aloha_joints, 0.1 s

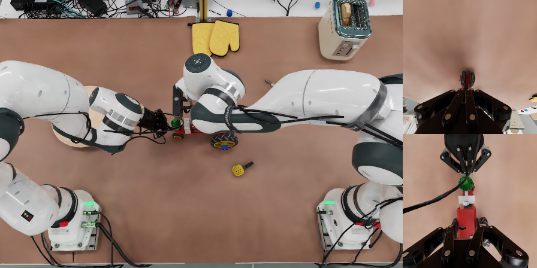R joints 69 24 -11 -106 5 128 -35, 313 21 152, -1 -2 -100, 100 3 -1, 49. L joints -35 10 -12 -147 -100 158 -41, 311 155 73, 1 -59 -81, 100 2 0, 0. Camera -84 15 1045, 36 1 -93, -1 -100 -1
[-0.607, 0.170, -0.210, -2.560, -1.744, 2.759, -0.724, 0.00, 1.210, 0.412, -0.190, -1.849, 0.088, 2.229, -0.603, 0.55]

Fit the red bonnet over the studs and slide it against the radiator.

[-0.607, 0.170, -0.210, -2.560, -1.744, 2.759, -0.724, 0.00, 1.211, 0.409, -0.188, -1.868, 0.090, 2.264, -0.605, 0.10]
